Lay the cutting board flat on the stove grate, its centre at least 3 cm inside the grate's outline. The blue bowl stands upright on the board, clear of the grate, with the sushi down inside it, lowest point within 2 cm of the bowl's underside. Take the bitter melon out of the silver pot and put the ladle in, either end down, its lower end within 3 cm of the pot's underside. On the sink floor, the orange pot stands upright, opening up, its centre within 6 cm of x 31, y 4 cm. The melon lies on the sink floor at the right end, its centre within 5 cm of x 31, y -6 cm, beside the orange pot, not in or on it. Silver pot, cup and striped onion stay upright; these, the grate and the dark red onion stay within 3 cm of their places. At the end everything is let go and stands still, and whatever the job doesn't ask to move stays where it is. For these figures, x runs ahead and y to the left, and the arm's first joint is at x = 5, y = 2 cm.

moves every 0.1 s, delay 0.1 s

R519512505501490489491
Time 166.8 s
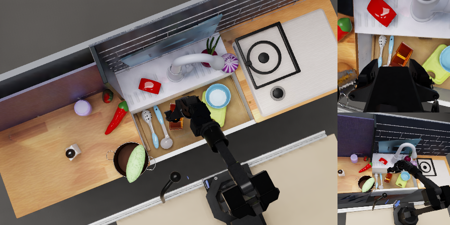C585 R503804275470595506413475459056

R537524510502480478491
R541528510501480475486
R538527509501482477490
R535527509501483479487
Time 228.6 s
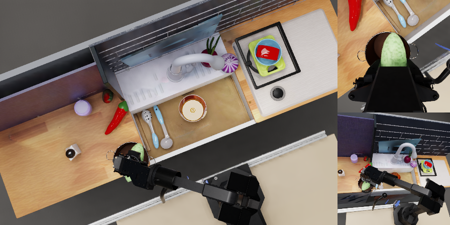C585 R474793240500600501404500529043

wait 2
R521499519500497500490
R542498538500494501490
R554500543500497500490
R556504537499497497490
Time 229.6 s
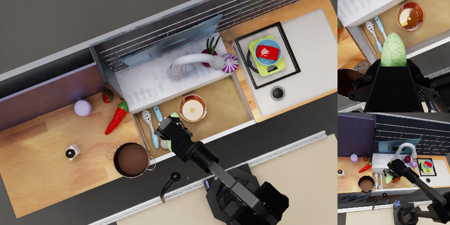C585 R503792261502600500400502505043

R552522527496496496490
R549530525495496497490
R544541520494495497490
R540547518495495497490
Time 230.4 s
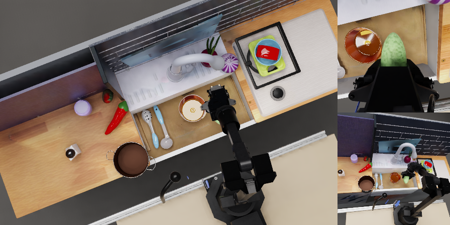C585 R534818279507599492402505483043

R512538508500498499490
R508535505501501499490
R504525503502501500490
R502516503
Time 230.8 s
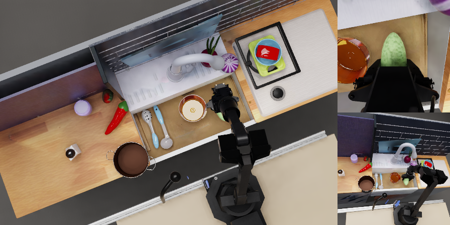C585 R537831283507599493402506479043

R503508502
R503504501
R502503501
R502503501
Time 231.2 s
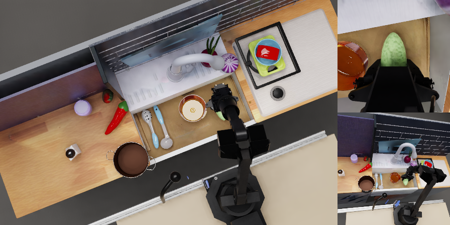C585 R537833283507600493402505480043

R503503500
R503503500
R502502500
R502502500
hold
R501501500501500500514
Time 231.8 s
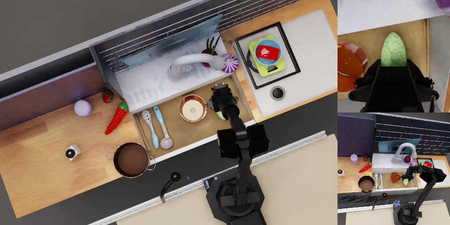C585 R538834283507600494402506480043

R501501500501500500514
R501501498499501500510
R499500498
hold
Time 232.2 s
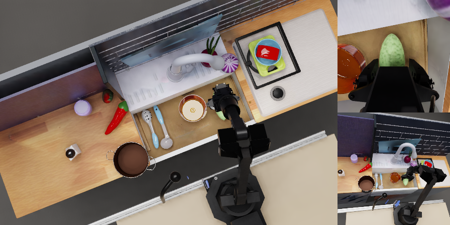C585 R538834284507600495402506480055

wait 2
R498489502501499501500
R496479504502499501500
R489470502501498501496
R482465498500497502500
R463477489497496504472
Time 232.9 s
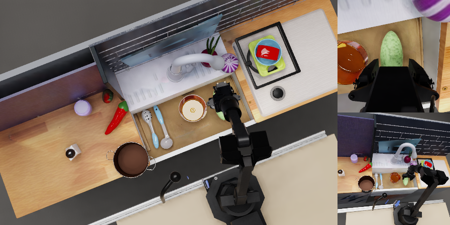C585 R537827284508600494402506481053

R447489480493494506474
R442499475490492505482
R443502475490493505494
R445503477490493505500
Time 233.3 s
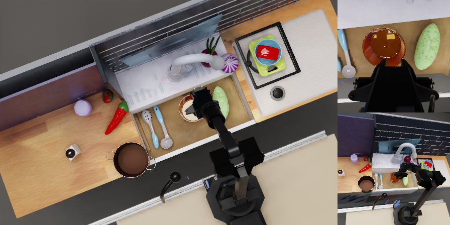C585 R521823277503599486404499473025

R447506475490493504500
R455513479492495503500
R462520482494495503500
R474523488498498502500
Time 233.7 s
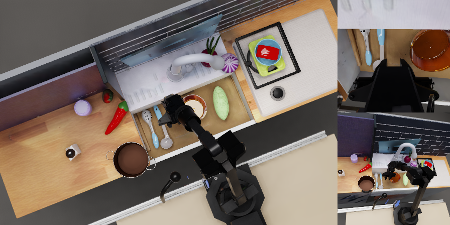C585 R500827268499596473407489466023

R480524493501500502500
R488514497
R494504499
R496499501
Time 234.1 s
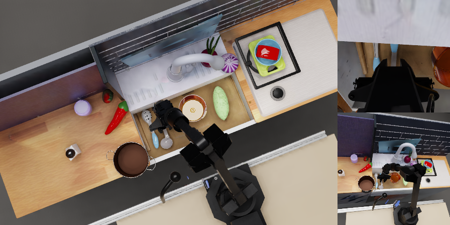C585 R494834265498596472407488464023

R496499501
R496499501
R496499501
R498499501
hold
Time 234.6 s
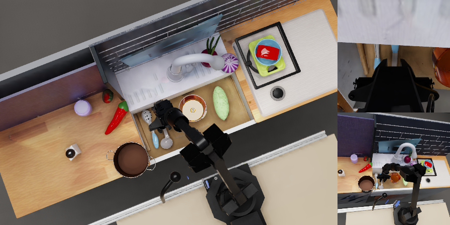C585 R494834265498596472407487465023

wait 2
R500506498500499500500
R501512496499498500500
R500515496
R500515498500499500500
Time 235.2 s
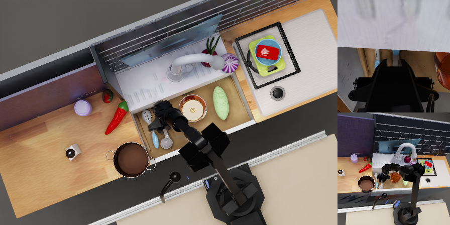C585 R493836265497596473407487466023

R499508500501499500477
R500503499500500500477
R501501499500500500490
R501501499499499500490
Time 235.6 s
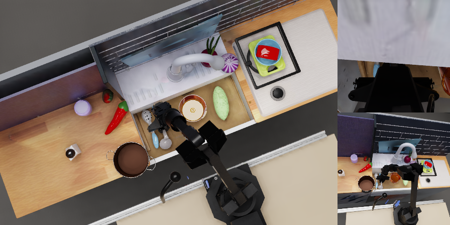C585 R493839265497596473407487465011

R501501499499499499490
R507485498499501499490
R513469497499502498490
R510475499
R505489500
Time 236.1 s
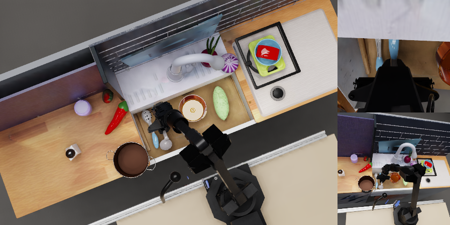C585 R493833264496596473407486466011

R506498499
R506500498
R506500498
R506500498
R504500499
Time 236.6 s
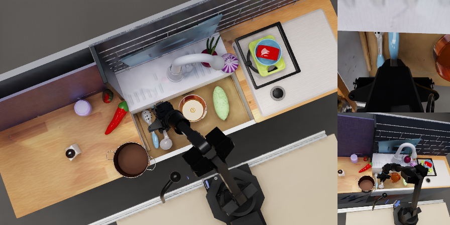C585 R493832264496596473407486465011

R502500499
hold
hold
hold
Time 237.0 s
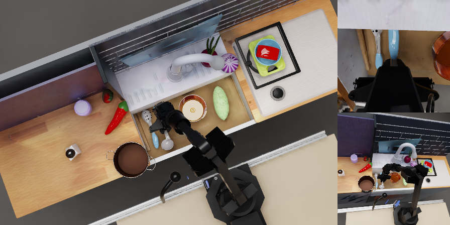C585 R494832264497596473407487465011

hold
R502477504503501501490
R504455507506502502490
R499443500513505503490
R496442489516508502490
R495442480519510502490
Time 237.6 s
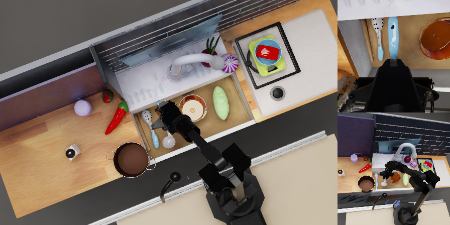C585 R496818266495598481405490471011

R492441477523510502490
R490442475523511503490
R487443473523511504490
R480456467523510502490
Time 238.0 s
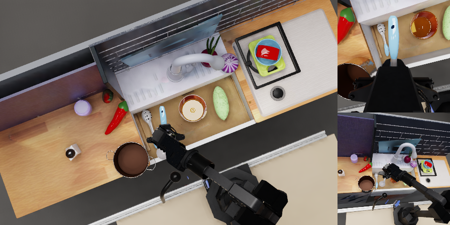C585 R495792257497599516400498493011

R474467462523510500490
R459493472521508498490
R449517486519508497490
R456528491510504496490
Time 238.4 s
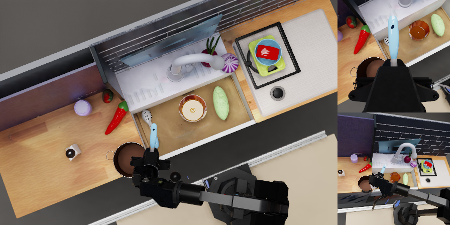C585 R484783247504587548401498513011

R467524491502499500490
R480511494500498503490
R489503497
R494500498
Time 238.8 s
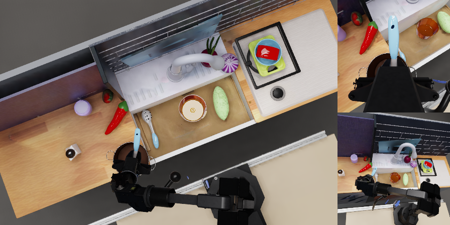C585 R475791246509584553401501516011

R494499498
R494499498
R494499498
R496500498
R497500499
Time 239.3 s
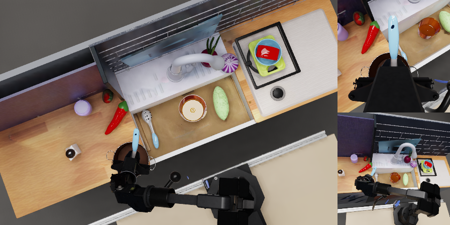C585 R475791246508585553401499515011

hold
hold
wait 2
R502514502500502498490
R505528505501503497490
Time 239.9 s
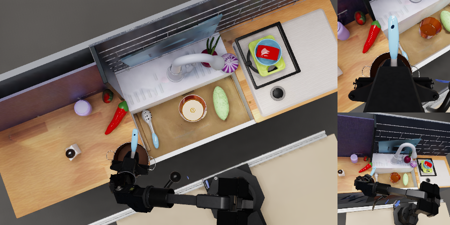C585 R474791245507585553401498515011

R506534504501502497490
R506533502
R505525501499500498490
R505519501
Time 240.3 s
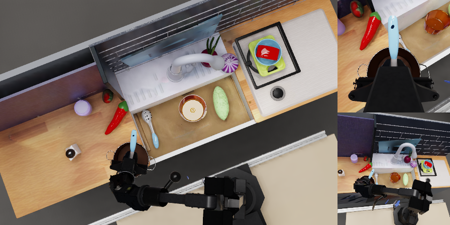C585 R472802245506584554401498515011

R505510502
R505505501
R505503501
R505502502
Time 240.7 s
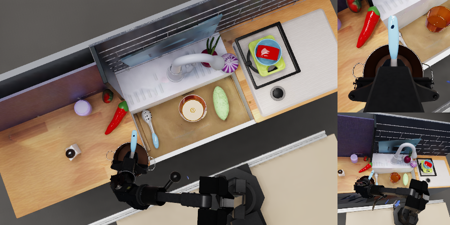C585 R472805245506584553401498515011

R505502502
R505502501
R504502501
R502501501
hold
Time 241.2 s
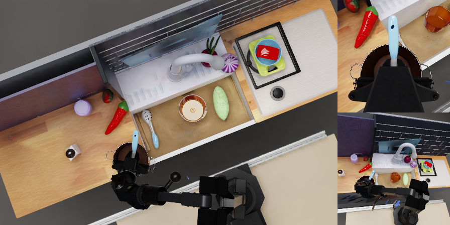C585 R473805245507584553401499515011

hold
hold
R500500500500500500514
R500500500500500500512
R500500500500500500509
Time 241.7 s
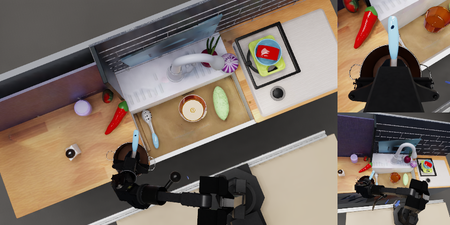C585 R473806245508584553401499515017

hold
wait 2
R498491493499498501500
R495482485498497502500
R494473482498497502500
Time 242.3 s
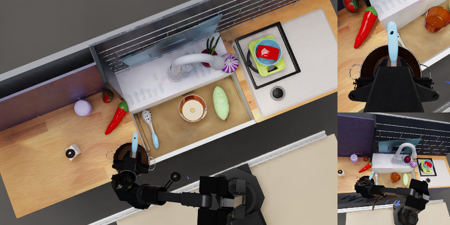C585 R473805245507584553401499515021

R495466480498498502500
R496454485499500502534
R498445490500501501534
R497462494500501502521
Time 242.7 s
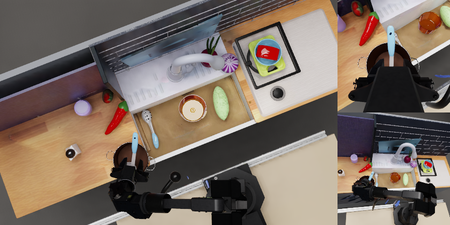C585 R474795241509584553401501514035

R497484495
R499496496
R499497496
R499497496
R499497496
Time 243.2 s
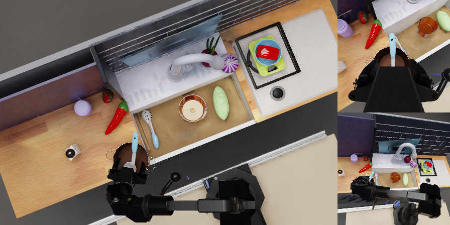C585 R473785240508584554401499516055

R499498497
R499498498
hold
hold
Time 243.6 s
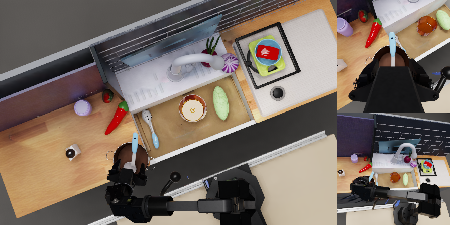C585 R473785239508584554401499515055

hold
hold
hold
hold
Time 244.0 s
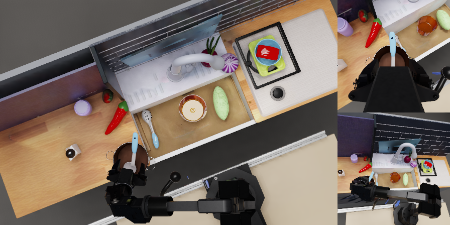C585 R473785239508584554401499516055

hold
hold
hold
hold
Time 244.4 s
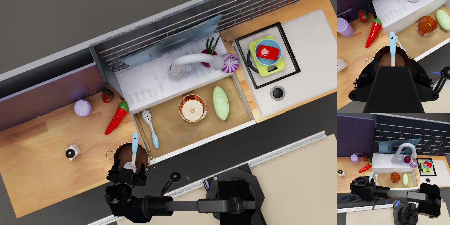C585 R473785239508584554401499516055

hold
hold
hold
hold
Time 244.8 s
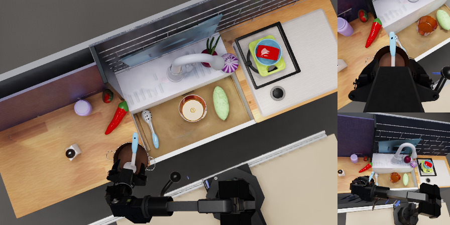C585 R473785239508584553401499515055

done
